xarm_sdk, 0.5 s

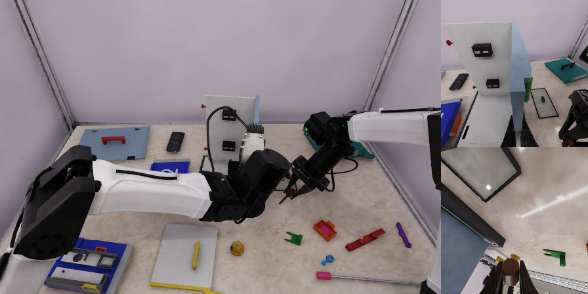R 329 -186 72, -8 53 -85, -66 -66 -35, 17. L 333 -72 197, 95 -15 -26, -15 -99 1, 6. Camera -174 19 664, 76 -2 -65, -2 -100 0
right.set_servo_cartesian([328.8, -186.1, 71.9, -157.6, 23.8, -35.7])
right.set_gripper_position(158)
left.set_servo_cartesian([332.7, -71.7, 197.1, 177.8, -74.7, -6.7])
left.set_gripper_position(54)

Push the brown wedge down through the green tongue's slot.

right.set_servo_cartesian([363.0, -181.6, 110.5, -135.8, 8.1, -13.3])
right.set_gripper_position(0)
left.set_servo_cartesian([332.8, -72.0, 196.8, 178.1, -74.7, -7.0])
left.set_gripper_position(0)
